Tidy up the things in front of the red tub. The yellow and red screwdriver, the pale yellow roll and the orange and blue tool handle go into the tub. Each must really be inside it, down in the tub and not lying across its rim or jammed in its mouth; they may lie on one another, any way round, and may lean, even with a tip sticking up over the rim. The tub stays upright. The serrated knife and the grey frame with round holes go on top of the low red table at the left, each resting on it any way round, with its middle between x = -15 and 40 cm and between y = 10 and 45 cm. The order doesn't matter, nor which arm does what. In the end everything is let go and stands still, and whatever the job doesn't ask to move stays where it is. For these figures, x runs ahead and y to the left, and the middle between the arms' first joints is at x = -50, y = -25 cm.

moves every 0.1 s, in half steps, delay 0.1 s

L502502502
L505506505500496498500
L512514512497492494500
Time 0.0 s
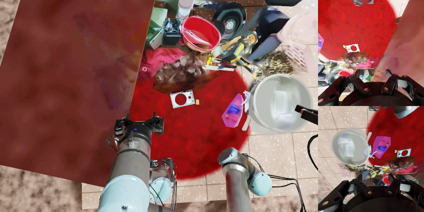C587 R634621257497588547400500494087 L482621249499588547400501496088

L519522519497486490500
L528534528494480487500
L537544535491476483500
L545554542489470481500
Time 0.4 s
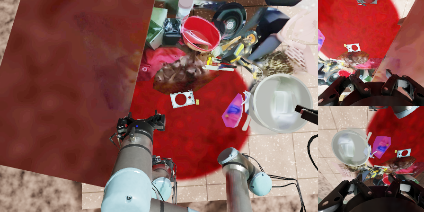C587 R634621257497588547400500494087 L484624251500589545401505489088

L553566547487464480500
L560576552486458476500
L568586553484452474500
L575594554482448474500
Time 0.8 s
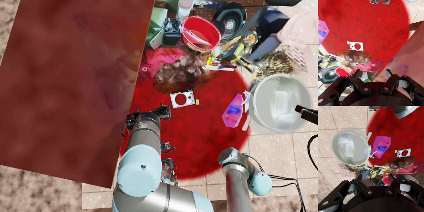C587 R634621257497588547400500494087 L491632257501591540404513474088

L581602553482444472500
L584610550480440475500
L588616546478438475500
L589624542478434475500
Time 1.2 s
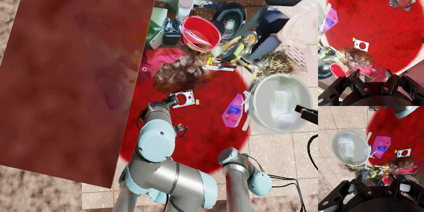C587 R634621257497588547400500494087 L500644263503594534415520451088

L590628537476432477500
L591632531476430477500
L590636523477428479500
L589636517477428483500
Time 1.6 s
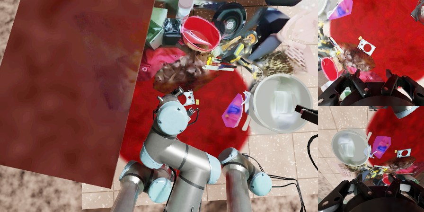C587 R634621257497588547400500494087 L511660268504597525435521427088

L588638509476428485500
L585636504476428487500
L580634496476428489500
L575630491478430491500
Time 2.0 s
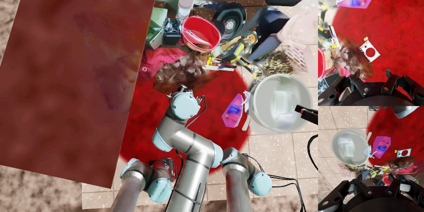C587 R634621257497588547400500494087 L521676269504599516461516409088

L571626486479432495500
L564620483481436497500
L560614479482440499500
L553604478484444498500
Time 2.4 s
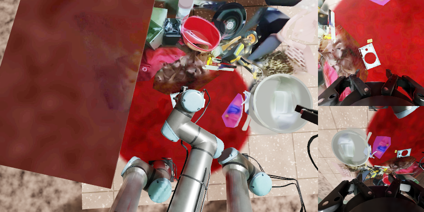C587 R634621257497588547400500494087 L529691267502600509489509401088

L547596477486448500500
L539586478488454502500
L533574479488460502500
L527562480490466501500
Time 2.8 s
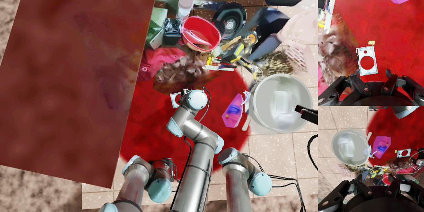C587 R634621257497588547400500494087 L535702265501600503510503401088

L522550483492472501500
L516536487494480501500
L511522492498488500500
L505514495498494500500
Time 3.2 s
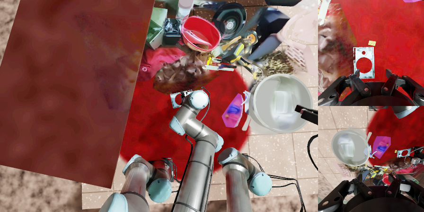C587 R634621257497588547400500494087 L537707263500600500520500402088

L504506497
L502504500
hold
hold
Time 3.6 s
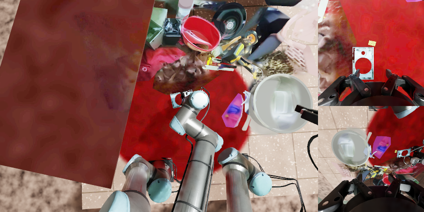C587 R634621257497588547400500494087 L537708262500600500522500402088

hold
hold
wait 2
L502508500500500500460
L501518496500498500460
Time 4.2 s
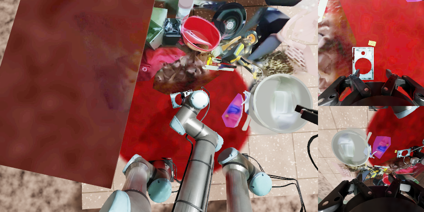C587 R634621257497588547400500494087 L537709262500600499522500402088

L501526496500498500460
L501534494
L501538494500500500464
L501540494500500500479
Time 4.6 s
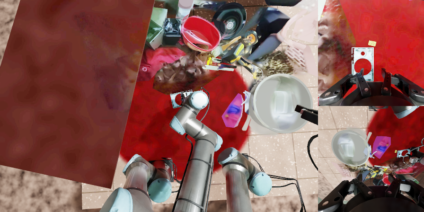C587 R634621257497588547400500494087 L538711262500600500522500402048

L499542494500500500494
L499542496500500500494
L497542496
L497542496
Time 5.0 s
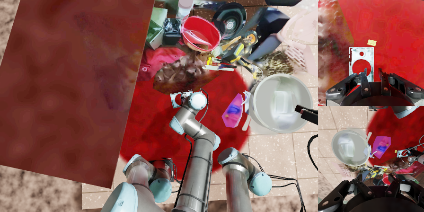C587 R634621257497588547400500494087 L538716262500600500522500402042

L497536496
L498530498
L498520498500500502460
L500512498500500502460
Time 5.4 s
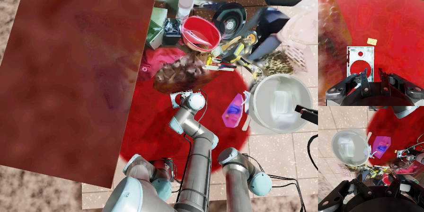C587 R634621257497588547400500494087 L538720262500600500522500402042

L498508498500500502460
L498504498
L498504498500500500468
L498502498500500500483
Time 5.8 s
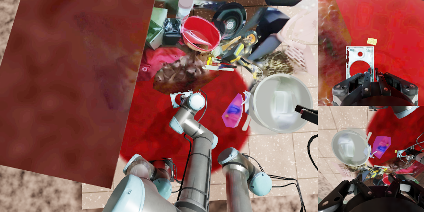C587 R634621257497588547400500494087 L538721262500600500522500402013

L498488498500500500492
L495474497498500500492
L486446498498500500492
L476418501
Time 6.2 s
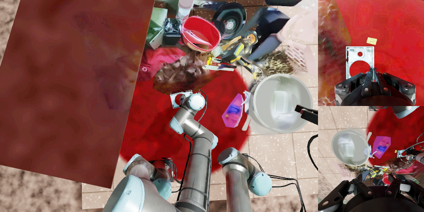C587 R634621257497588547400500494087 L538720261500600500522500402008

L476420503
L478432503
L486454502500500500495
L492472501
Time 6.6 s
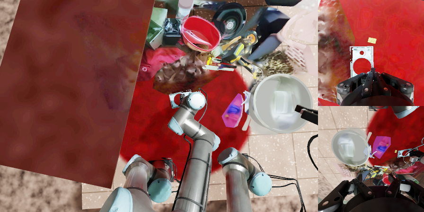C587 R634621257497588547400500494087 L535712262500600499522500402000

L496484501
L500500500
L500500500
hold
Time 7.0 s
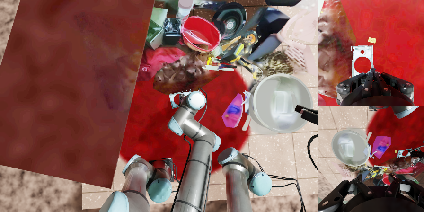C587 R634621257497588547400500494087 L535710262499600499522500402000

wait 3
L504510499500500500540
L508520501500498500540
L510530501500498500540
L512538500500498500540
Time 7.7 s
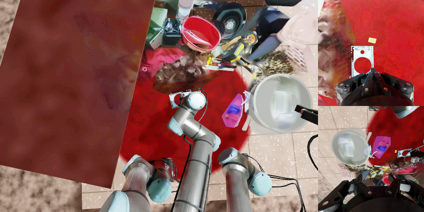C587 R634621257497588547400500494087 L535711262500600500522500403010

L510542501500498500532
L508544499500498500517
L504546499
L502546500
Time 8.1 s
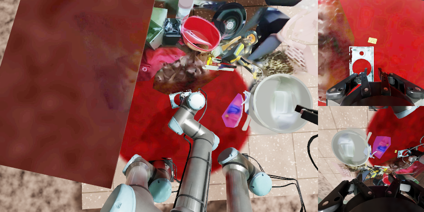C587 R634621257497588547400500494087 L536716262500600500523500403041

L500538500
L500532500
L500522500500500500460
L500514500500500500460
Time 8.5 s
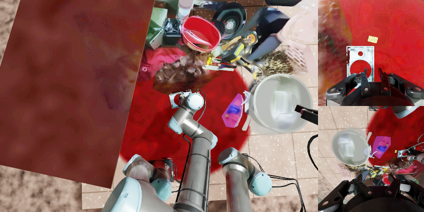C587 R634621257497588547400500494087 L536721262500600500523500403041

L500508500500500500460
hold
L500498498500500500468
L500500500
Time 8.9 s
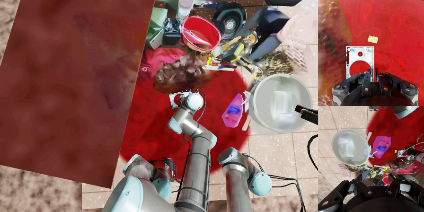C587 R634621257497588547400500494087 L536721262500600500523500403008

L500500500500500500509
L500500500500500500509
L500500500500500500509
L498486500500500500492
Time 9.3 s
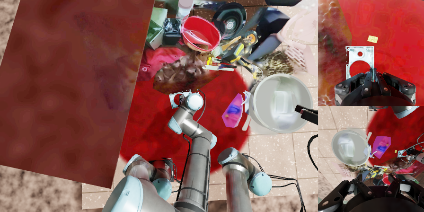C587 R634621257497588547400500494087 L536721262500600500523500403009

L498472500500500500490
L488444500500500500483
L478418503500500500483
L476422503500500500492
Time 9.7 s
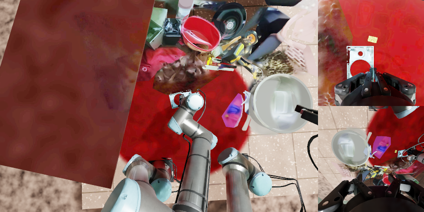C587 R634621257497588547400500494087 L536717262500600500523500403008

L478434503500500500492
L484456502500500500492
L490474501
L494486501
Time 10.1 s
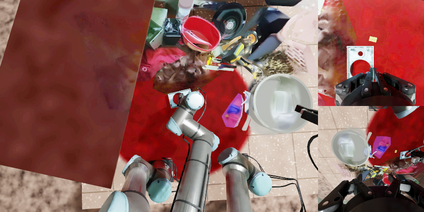C587 R634621257497588547400500494087 L533711262500600500523500403008

L498492500
L500496502
L500498502
hold
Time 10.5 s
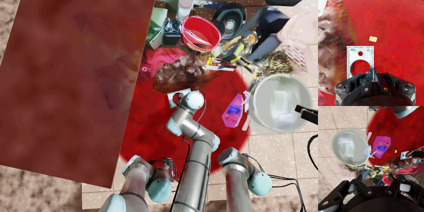C587 R634621257497588547400500494087 L533709262500600500523500403008

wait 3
L488476500
L474450500
L454408501
L437376501
L427352501
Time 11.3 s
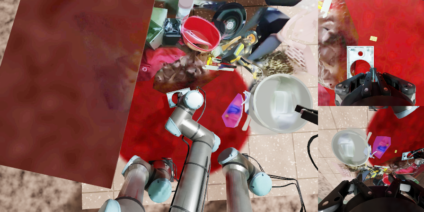C587 R634621257497588547400500494087 L530704262500600500523500403008

L419336500
L437372499
L433368498
L431364498
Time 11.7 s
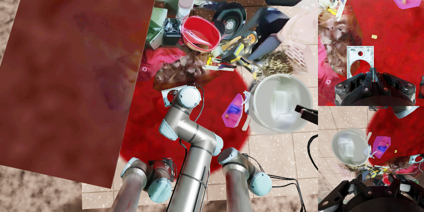C587 R634621257497588547400500494087 L522686263500600500523500403008

L425348499
L417336500
L435372499
L427372499
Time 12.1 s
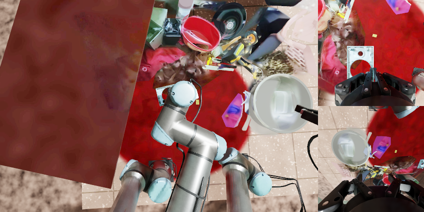C587 R634621257497588547400500494087 L513669263500600500523500403008

L419370500
L399368503500490500492
L382364505500480500492
L404398504500480500492
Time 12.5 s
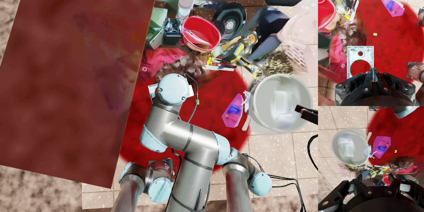C587 R634621257497588547400500494087 L502652263500600500525500403008

L398408505500472500492
L392418506500466500492
L402434506500462500492
L412444505500460500492
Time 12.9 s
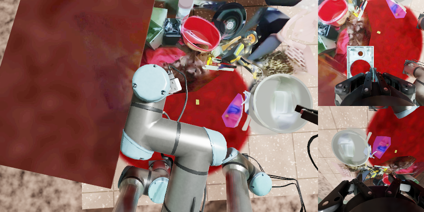C587 R634621257497588547400500494087 L489640264500600500537500407008

L428460504500456500492
L440472503500454500492
L448486504500450500492
L450496503500448500492
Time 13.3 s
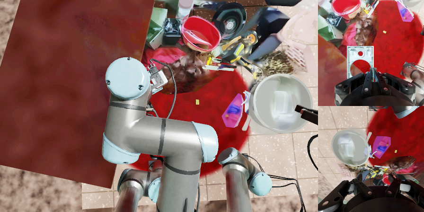C587 R634621257497588547400500494087 L481636265500600500551500414008

L454506505500446500492
L456514504500446500492
L460522506500446500492
L463528507500446500492
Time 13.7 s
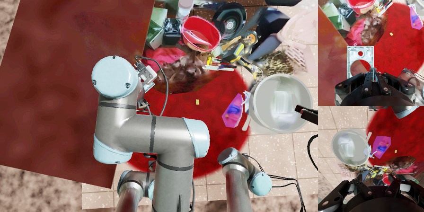C587 R634621257497588547400500494087 L475636266500600501571501429008

L464532505498446500492
L464534505498446500492
L464534505498448500492
L464534505500448500492
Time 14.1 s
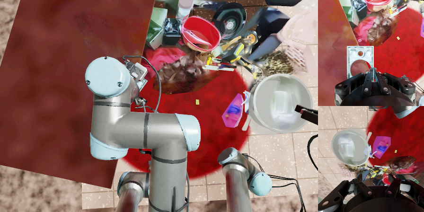C587 R634621257497588547400500494087 L471640266500600500585500447008

L464534505500450500492
L462532504500452500492
L462530504500456500492
L460530502500460500492
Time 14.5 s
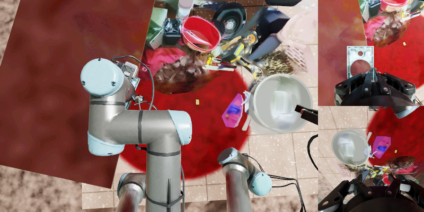C587 R634621257497588547400500494087 L467643267500600500594501465008

L460528502500468500492
L458526502500474500492
L468524503498484500492
L478522501498490500492
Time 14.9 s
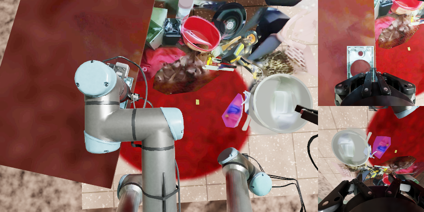C587 R634621257497588547400500494087 L462646267500600501597501477008

L488518500498494500522
L494512499500498500522
L498506498500498498522
L498502500500500498522
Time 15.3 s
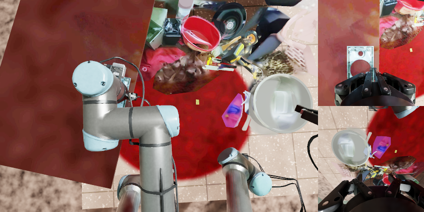C587 R634621257497588547400500494087 L460648267499600500598501480013

L506472501500502498516
L515446504500506500500
L540424512500516500520
L561412517500524500520
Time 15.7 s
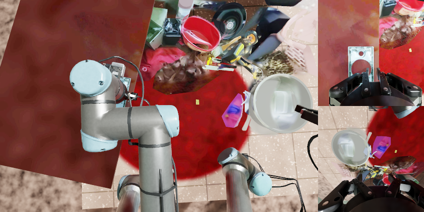C587 R634621257497588547400500494087 L461644268500600500598500479030

L559426516500522500520
L550446513498516500520
L533466507498510500511
L521482505
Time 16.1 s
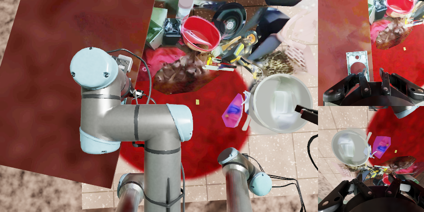C587 R634621257497588547400500494087 L468636270500600500596500470050

L510492503
L506498501
hold
hold
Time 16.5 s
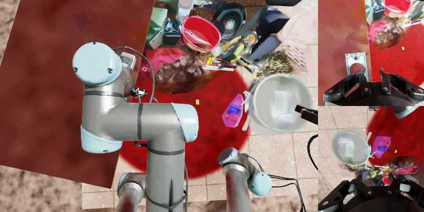C587 R634621257497588547400500494087 L469634270500600500595500469049

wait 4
L508506515500504500500
L540520555500518500500
L590544614500540500500
L658574679502566500500
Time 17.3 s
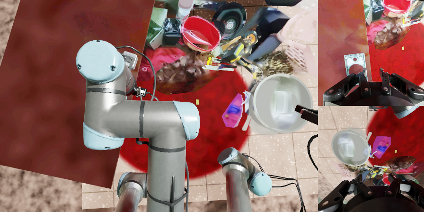C587 R634621257497588547400500494087 L471636272500600499594500467049

L642566657502558500500
L704600690500576500500
L660580642500558500500
L731618670500576500500
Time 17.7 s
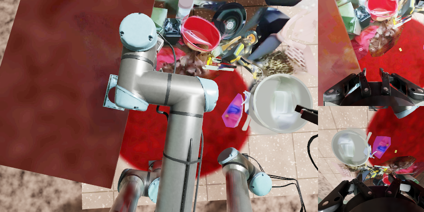C587 R634621257497588547400500494087 L492646295500600499581500441049

L682594627500560500500
L760638648500580500500
L706610607500562500500
L780656615500580500500
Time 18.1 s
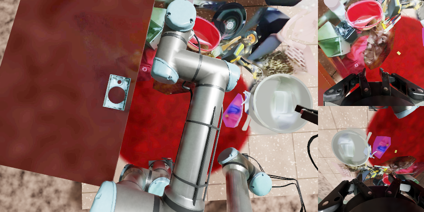C587 R634621257497588547400500494087 L517659312499600499561500420049

L718624583500562500500
L780664578500578500500
L718628553500560500500
L765662542502570500500
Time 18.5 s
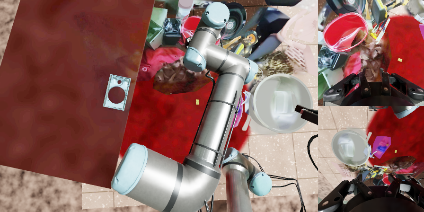C587 R634621257497588547400500494087 L547676323499600499535500406049

L700624525502554500500
L728646513502560500500
L669610506500544500500
L673616497500546500500
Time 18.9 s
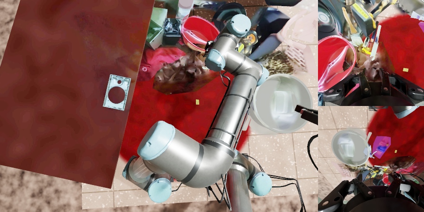C587 R634621257497588547400500494087 L573693326499600500512500401049

L643598493500538500500
L604572493500528500500
L568548494500518500500
L538526496500510500500
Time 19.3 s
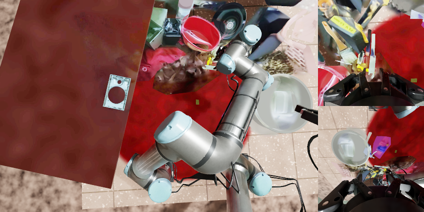C587 R634621257497588547400500494087 L588703325499600500497500400049

L520512499
L510506501
L504502501
hold
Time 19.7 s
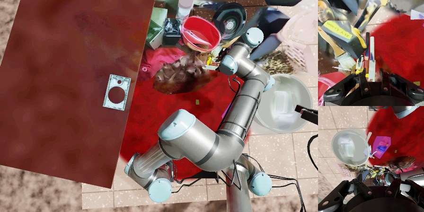C587 R634621257497588547400500494087 L591705325499600500495500400049

hold
L496498501
L496498501
L496498501
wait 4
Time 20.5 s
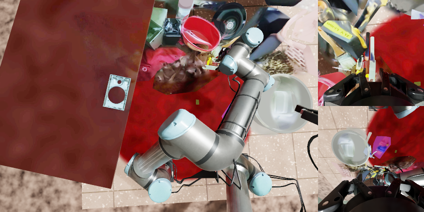C587 R634621257497588547400500494087 L591705325499600500495500400049

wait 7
L502512500500502500500
L504522499500504502500
L506534499
L504544501500506502500
L504552499
L502554500
L500556500
